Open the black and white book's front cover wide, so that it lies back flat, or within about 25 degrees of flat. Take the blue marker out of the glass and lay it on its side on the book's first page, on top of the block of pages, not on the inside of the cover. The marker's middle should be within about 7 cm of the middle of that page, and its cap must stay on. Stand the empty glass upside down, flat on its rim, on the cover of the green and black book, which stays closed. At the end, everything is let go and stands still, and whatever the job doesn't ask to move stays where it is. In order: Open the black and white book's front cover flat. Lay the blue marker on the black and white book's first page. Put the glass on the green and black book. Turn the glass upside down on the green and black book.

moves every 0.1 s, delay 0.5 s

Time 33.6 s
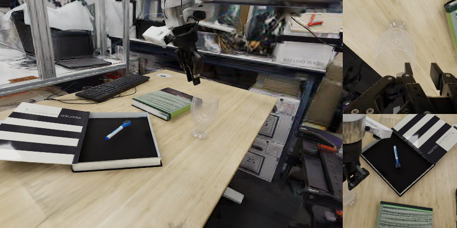C525 R522545414533594513460501592032e589412369

R513503502501504500500
R513503503501504500500
R511501502501504500500
R508500501502503500500e501496494
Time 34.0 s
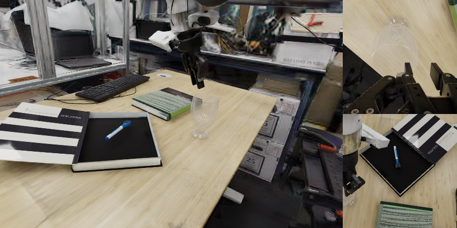C525 R525548416533594511463501593032e590412370

R507500499502503500500e501496493
R506499498
R505499497
R505498497
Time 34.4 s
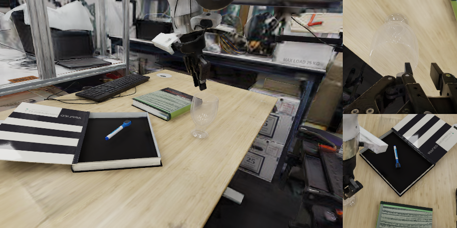C525 R528549417533594510465502594032e590412371

R504498498
R503497498
R502497499
R501498500
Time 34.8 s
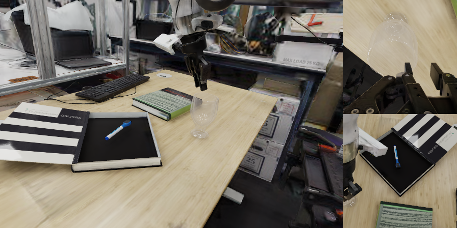C525 R528550417533594510467501594032e590412371

hold
hold
hold
hold
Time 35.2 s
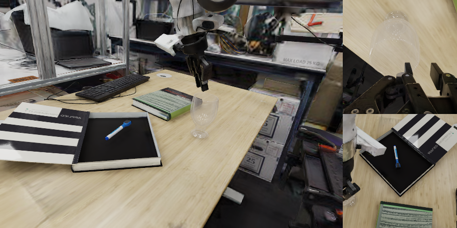C525 R529550417533594511468500595032e590411369

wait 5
R499509500
R498516500
R498520500
R498521501
R498519502
R497516504
R497513505
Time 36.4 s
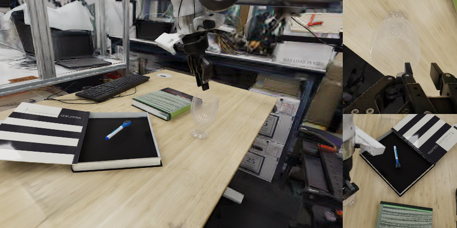C525 R529549416533594511468500595032e591411369

R496512505
R495512506e488508499
R495510506e489508498
R495508505
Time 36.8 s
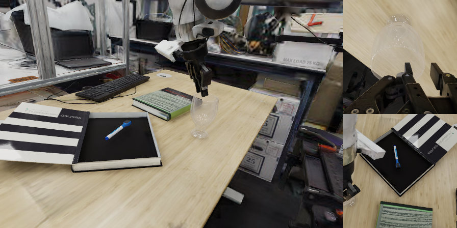C525 R530554415532594510469501595032e589413371

R495505504
R496504504
R496503504
R497503503
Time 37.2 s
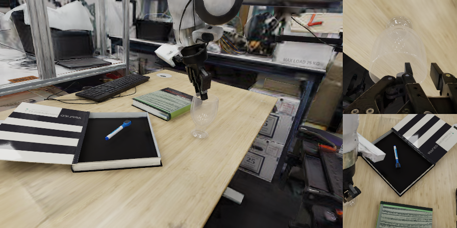C525 R530557415532594509469501595032e588414371

R498503502
R499502501
hold
hold
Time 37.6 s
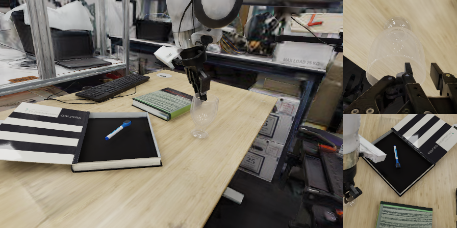C525 R529558416533594511468500595032e586415371

R501498500
R501498500
R501498500
R502498500
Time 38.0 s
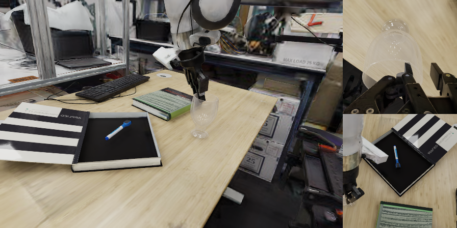C525 R528559417533594511468500595032e585416371

R502498500
R502498500
R502498500
R501498500
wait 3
R501499499500499500468
R501499499500499500468
R501499499500499500471
R501499500500499500482
R501499500500500500492
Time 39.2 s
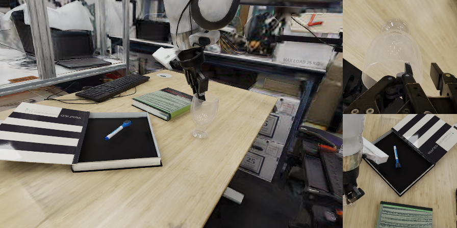C525 R528559417533594511468500595032e585416371

R501499500500500500492
R501499500500500500492
hold
hold
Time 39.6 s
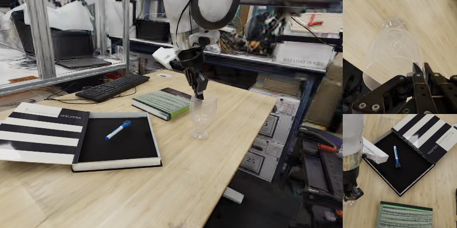C525 R528559417533594511468500595008e585416371

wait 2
R501480500
R501461500500500501492
R499449504498500507492
R498444506495499512492
R498455514492499518492
R497468523490500523492
R494486533490500526492
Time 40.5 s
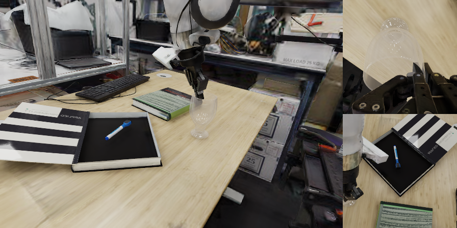C525 R528559417533594511468500595008e585416371

R492499540490500526492
R491506532493500520493
R488509534493500520492
R482510535493500522493
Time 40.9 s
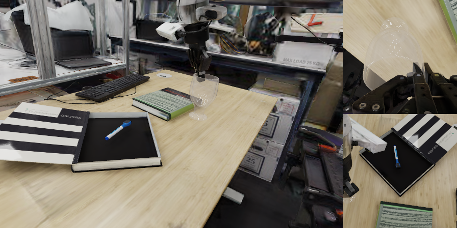C525 R527543420523597509468499595008e594408367

R481510530494500519493
R482511538494500521492
R479512544493500523492
R479510538494501519492
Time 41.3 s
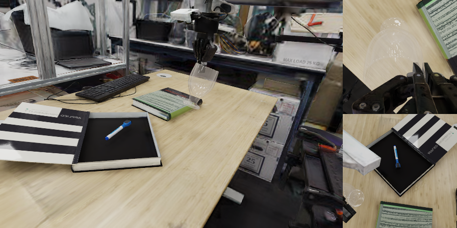C525 R528540431502600500468500595008e601406370

R480514544493501521493
R478516546493501524493
R478514538494502520493e505529540
R480518542494502521493e508536545
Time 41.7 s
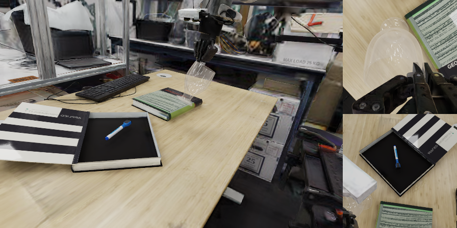C525 R526541439484598494467501594008e604408376

R478521544493502523493
R477525545491502527493
R479530549489502529493
R480532551488503531492
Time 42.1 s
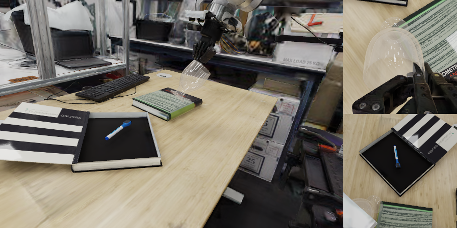C525 R524544449466593487466501594008e607413386

R480533553488503532493
R481524542491504525493
R481522540492504523493
R480518536493504521493
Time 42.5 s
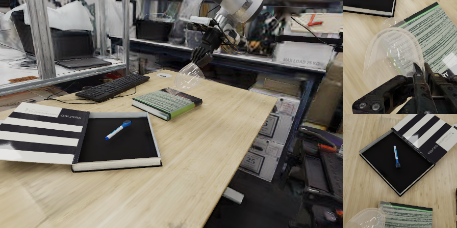C525 R521548456452586483466500594008e610420395

R480515534493504521493
R485511529494504516493
R489513526495504514493
R492513522495504512493
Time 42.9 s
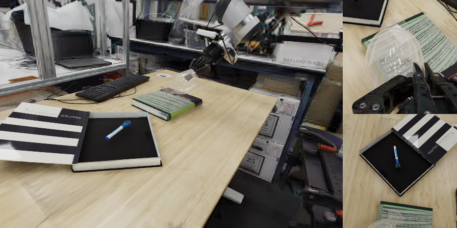C525 R520558468432568474465501594008e618438410

R492512519496504511493
R494510517496504509493
R495510514497505507493
R496509512497505506493
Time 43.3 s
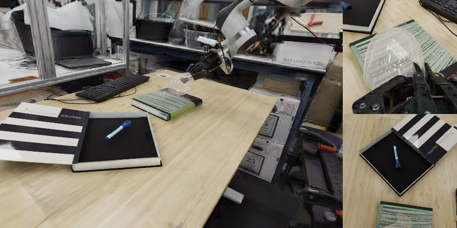C525 R517562474423557471464500593008e620451416

R497510510497504505493
R497511510497504504493
R498512509497504504493
R498510509498504504493
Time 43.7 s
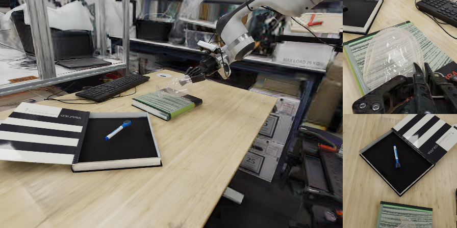C525 R515565476420552470464499593008e621458418

R498508508498503504493
R497505508498503503493
R498505508498504503493
R498505508498504503493
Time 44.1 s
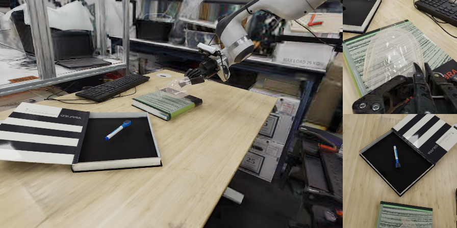C525 R515567477419551470465499594008e621461418

R498505507497503503493
R498505507498503503493
R499504505498503502493
R499503504
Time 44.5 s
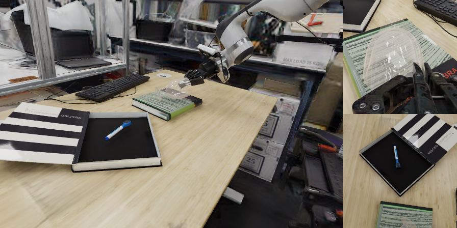C525 R515568477419550470465499594008e621462419

R500502502
hold
hold
R502500499
R502500499
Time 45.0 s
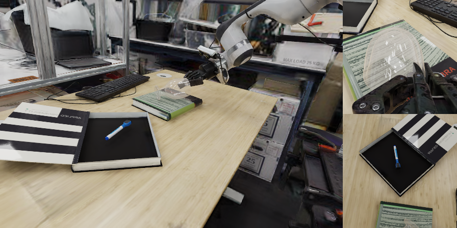C525 R514569479417547471467500595008e621465419

R502500499
R502500499
R502500499
hold
R501500498
R501500498
R501500498500499499519
R501500498500499499519
R501500498500499499519
R501500498500499499509
hold
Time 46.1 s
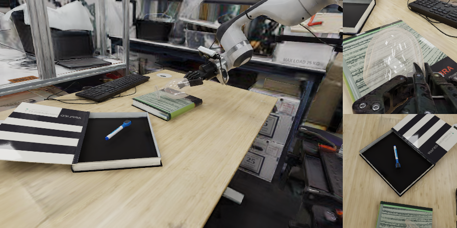C525 R514569480416547472468500595008e621466419

hold
hold
hold
hold
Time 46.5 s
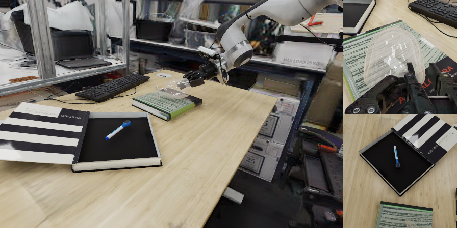C525 R514569480416547472468500595027e621466419

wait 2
R513493504
R525485509500500499500
R528473509502500494500
R526463507503500488500
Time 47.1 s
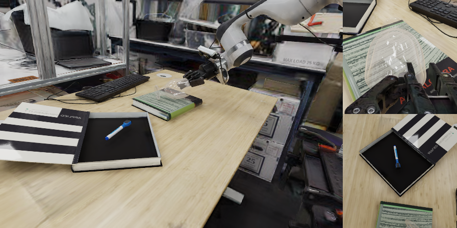C525 R514569479417547471468500595027e621465419

R516456500505500482500
R506453495506500477500
R497459490508500473507
R491467487509501472507
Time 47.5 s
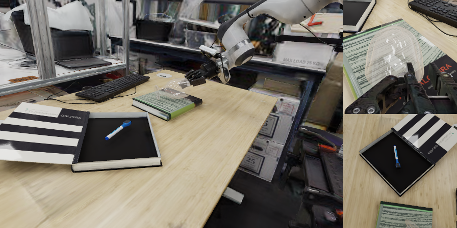C525 R517568481417548472468499595027e622463419

R485478484510501472517
R482486483510501473510
R480494482510501473518
R478498482510502474509
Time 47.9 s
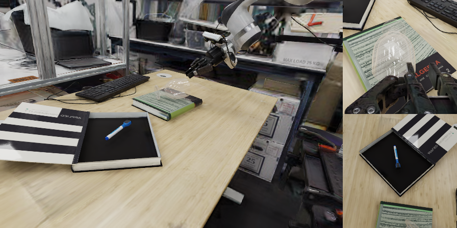C525 R522555483425561474467500594027e621449415

R475503482510502475513
R472507482510502475505
R469512482509501476506
R466515483509501476500
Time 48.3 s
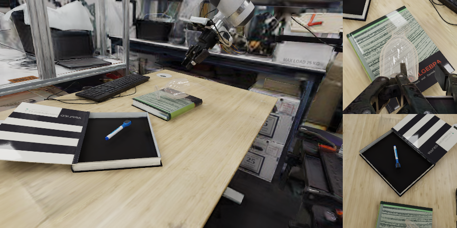C525 R518547479446582480466501594045e610435406

R465519484508501477500
R467521487507501480500
R469523491506500483500
R476521497504500489500
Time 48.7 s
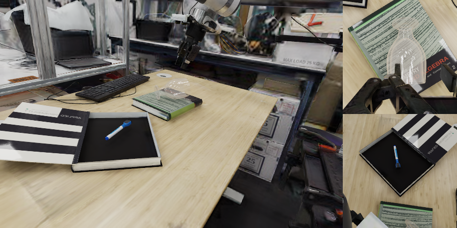C525 R511548472470595489467501594059e596430397

R479519499503500491500
R482517500502500492500
R482516498502499492500
R480515496502499493500
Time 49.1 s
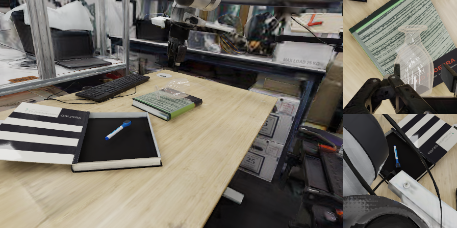C525 R504550466493600498468500595060e585433391

R480515495502499493500
R480515495501499494500
R481515495501499494500
R482515495501499494500
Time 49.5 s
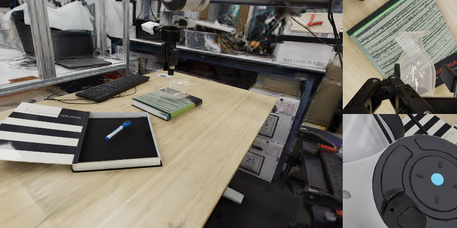C525 R501553464503600501468500595060e578438388

R484514496501499496500
R486513497
R488511498
R490510498
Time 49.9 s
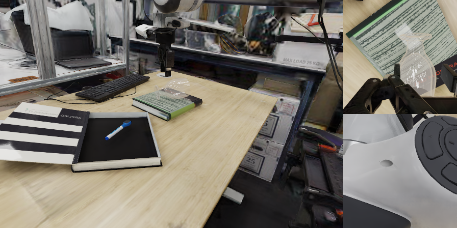C525 R498554463510599503469500595060e575442387

R490509497
R490508498
R491504499
R494501501
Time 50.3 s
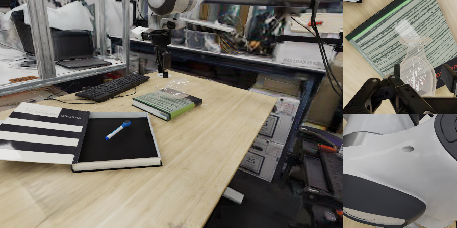C525 R496556463513599505469500595060e573446387

R497498502
R500497502
R501497501
R501499499
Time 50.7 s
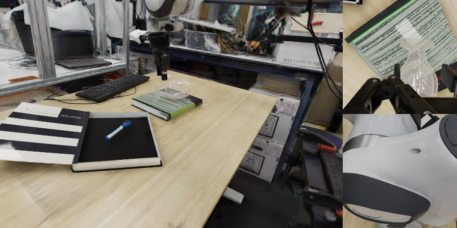C525 R495558462514599504468501595060e571448387

R502500499
R502500498
R502500498
R502500498
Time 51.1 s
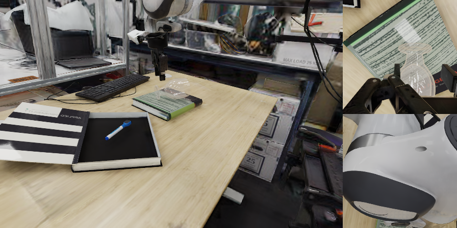C525 R494558462514599505468500595060e571450387

R502500498
R502500498
R501499499
R501499499
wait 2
R502513500500499500500
R503525500500498500500
R503533501
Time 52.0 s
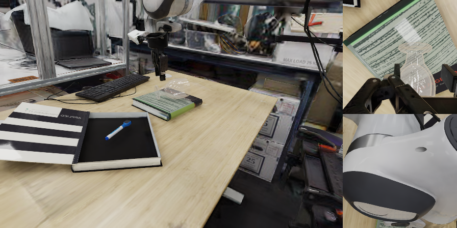C525 R494558462514599505468500595060e571450387

R500529503501497501500
R499529505501497502500
R498525506501497502500
R498523506501497502500
R497521506501497502500
R496519506501497501500
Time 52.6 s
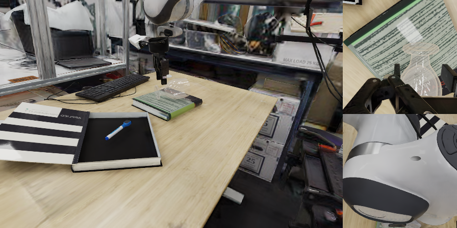C525 R496563461515599504468501595060e571451387

R496517506501497501500
R495516506501497502500
R495515507501497502500
R495515507501497502500
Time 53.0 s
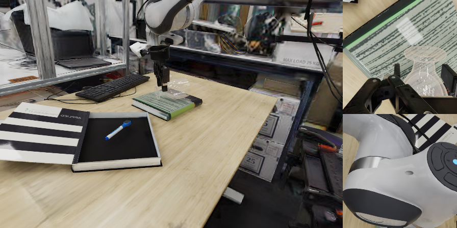C525 R497569461515599504467501595060e570453388

R495513507501497502500
R494511507501497502500
R494508507501497502500
R494507507501497502500
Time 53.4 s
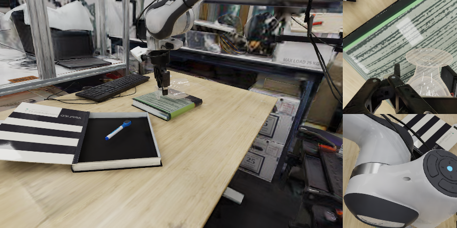C525 R498573461515599504467501594060e570455388

R494506507501497502500
R494506507
R495506506
R495504505
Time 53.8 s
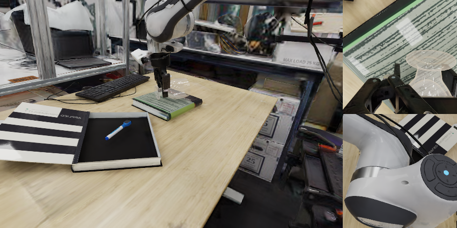C525 R498575461515599504467501594060e570456389

R496503503
R497501501
hold
hold
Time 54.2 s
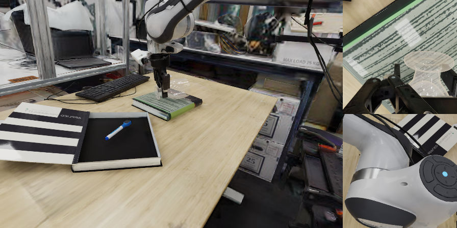C525 R497576462514599505466500594060e570457389

hold
hold
hold
hold
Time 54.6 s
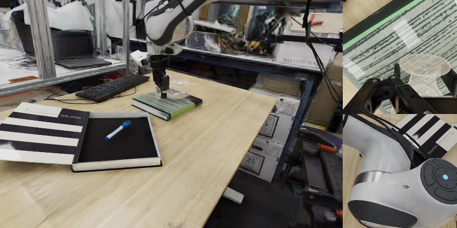C525 R496577463513599505465500593060e570459389

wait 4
R501499499499501499460
R501499499500501499460
R501499499500501499460
R501499499500501499460
R501499499500501499463
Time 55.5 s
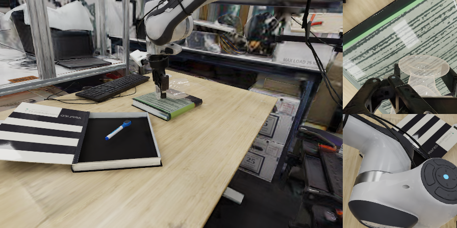C525 R496577463513599505464499593060e570459389

R501499499500501499463
R500499499500501500463
hold
hold
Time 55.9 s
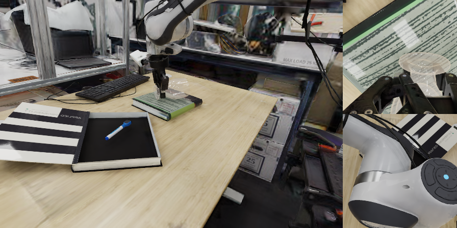C525 R496577463513599505464500593038e570459389

hold
hold
R499486500498500505490
R498473500496500509490
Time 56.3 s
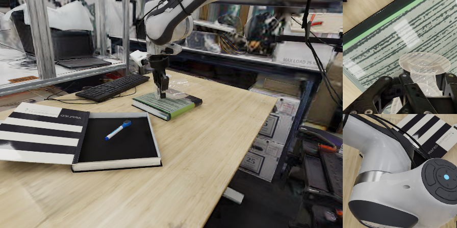C525 R496577463513599505465500594038e570459389

R499465500494500516490
R501460499491499522490
R505461497490498526490
R508463495490498527490
R509465493490498527490
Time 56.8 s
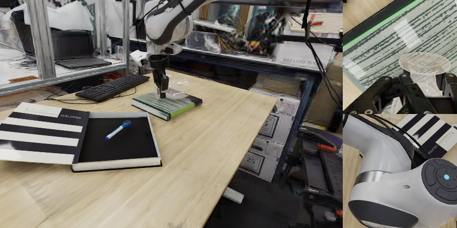C525 R496576463513599505465500594038e570458390

R508467492491498527490
R507469492491498527490
R507471493492498527490
R507474495493499526490
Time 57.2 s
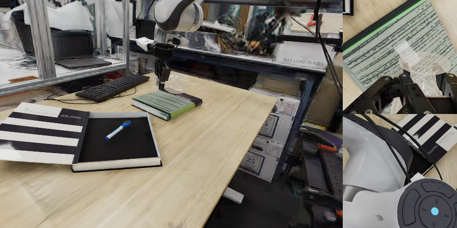C525 R494567464493600497467500594038e577449394

R507477497493500526490
R507480498493500526490
R506481499493501526490
R504485502493501527490
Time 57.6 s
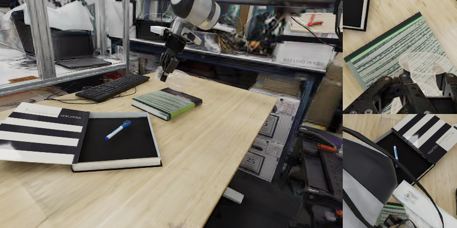C525 R494558464467593485466502594038e590441400

R503488503493502527490
R502492503493502527490
R501494502492501528490
R501496503491501528490
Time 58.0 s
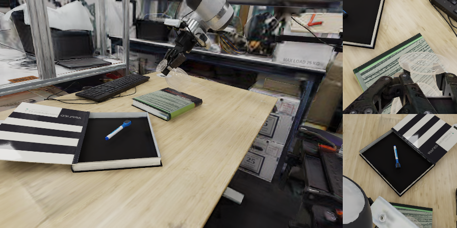C525 R495551462444580476464503593038e603439406

R500498504491502528490e531543519
R499499507491502529490e527548518
R498499508491503529490
R497500509490503529490
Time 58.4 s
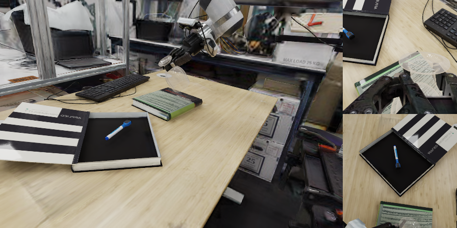C525 R496547462426561471464502593038e615443412

R496500510490504529490
R496503511491504526490
R496505511493504523490
R496508511495504516490
